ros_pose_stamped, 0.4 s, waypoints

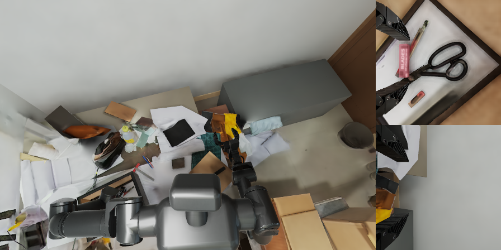R 490 -229 246, 96 15 -24, 16 -99 3, 105. L 123 481 23, 5 13 -99, -93 38 0, 91. Camera 28 21 1394, 41 -2 -91, -6 -100 -1
right_pose: {position: {x: 0.4900, y: -0.2289, z: 0.2456}, orientation: {x: -0.785, y: -0.072, z: -0.614, w: 0.039}}
right_gripper: {position: 0.1052}
left_pose: {position: {x: 0.1230, y: 0.4811, z: 0.0234}, orientation: {x: -0.557, y: 0.827, z: 0.038, w: 0.058}}
left_gripper: {position: 0.0905}

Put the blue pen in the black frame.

left_pose: {position: {x: 0.1216, y: 0.4799, z: 0.0448}, orientation: {x: -0.557, y: 0.827, z: 0.038, w: 0.057}}
left_gripper: {position: 0.0913}
